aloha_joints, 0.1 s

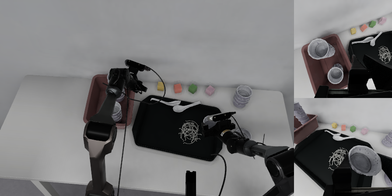R joints 26 91 -33 16 -19 -11, 360 -143 115, 76 29 -58, 34 -94 -2, 76. L joints -6 107 -96 -12 55 22, 470 205 212, 45 -22 -87, -42 -91 1, 25. Camera -322 98 1237, 58 4 -81, 7 -100 0
[-0.107, 1.863, -1.675, -0.204, 0.963, 0.378, 0.26, 0.450, 1.597, -0.576, 0.278, -0.336, -0.199, 0.76]

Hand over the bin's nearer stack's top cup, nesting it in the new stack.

[-0.039, 1.907, -1.747, -0.156, 0.997, 0.285, 0.26, 0.350, 1.563, -0.513, 0.253, -0.357, -0.180, 0.65]
